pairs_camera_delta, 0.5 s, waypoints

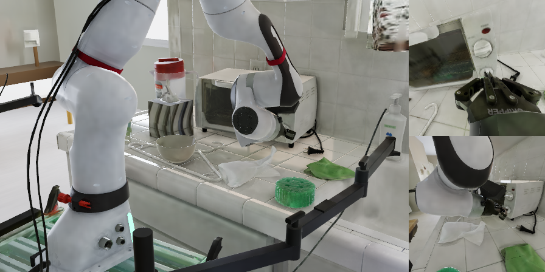R 248 -17 1470, 43 6 90, 83 37 -42, 8. Camera 529, -1 -95 -32

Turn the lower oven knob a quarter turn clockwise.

position x=+0 y=+1 z=+1 rotation rx=+29.6 ry=+2.1 rz=+53.5 grip=-8
